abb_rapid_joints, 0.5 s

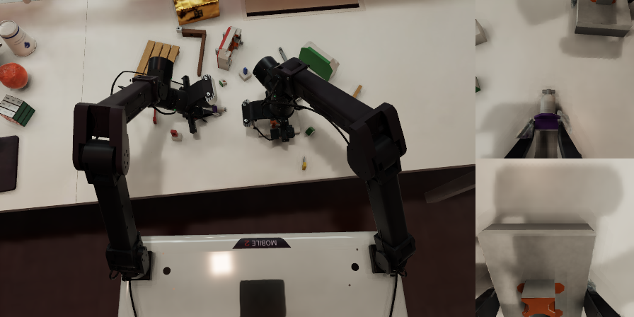R joints 33 130 105 -63 1 -60, 373 -64 17, 0 0 -100, 100 6 0, 68. L joints -8 121 79 -29 43 68, 419 125 19, 11 -72 -69, -99 -14 -1, 21. Camera -36 55 902, 33 0 -95, -3 -100 -1
T_ROB_R: MoveAbsJ [33.3,130.0,105.1,-63.4,0.7,-60.1], vmax, fine, tool0;
T_ROB_R: g_MoveTo 67.9;
T_ROB_L: MoveAbsJ [-7.9,120.8,78.8,-28.6,43.3,67.8], vmax, fine, tool0;
T_ROB_L: g_MoveTo 21.1;

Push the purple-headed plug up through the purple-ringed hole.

T_ROB_R: MoveAbsJ [32.5,129.1,109.5,-69.0,-3.8,-58.1], vmax, fine, tool0;
T_ROB_R: g_MoveTo 27.5;
T_ROB_L: g_MoveTo 0.0;
